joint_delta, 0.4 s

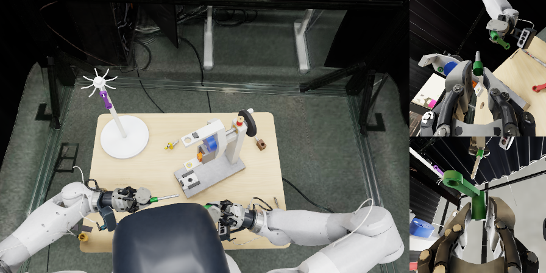R joints 14 -29 -74 -120 154 29 63, 260 -81 262, 20 95 25, -88 6 46, 20. L joints 75 -27 -41 -106 98 -4 63, 280 102 282, -6 -98 16, -59 -10 -80, 14. Camera 17 -44 1255, 44 -3 -90, -1 -100 2

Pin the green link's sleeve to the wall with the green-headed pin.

R390421640475586437530480 L470482524536449359565486
